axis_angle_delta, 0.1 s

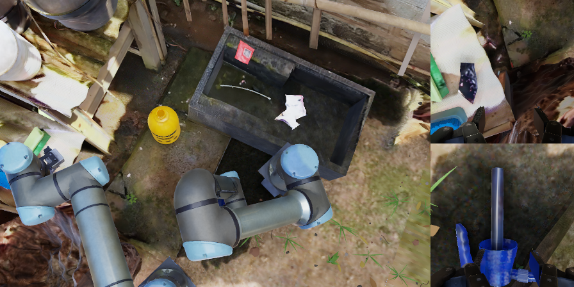R 65 12 69, 12 -11 -99, 64 77 -1, 59. L 490 328 538, 4 18 -98, -100 1 -4, 64. Camera 23 51 1727, 17 -16 -97, -69 -72 0

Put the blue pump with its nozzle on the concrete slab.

right position: -2.8 0.5 -1.4; rotation: -0.33 -0.77 0.55 0.8
left rotation: -0.04 1.00 0.02 0.1; gripper: 6.4
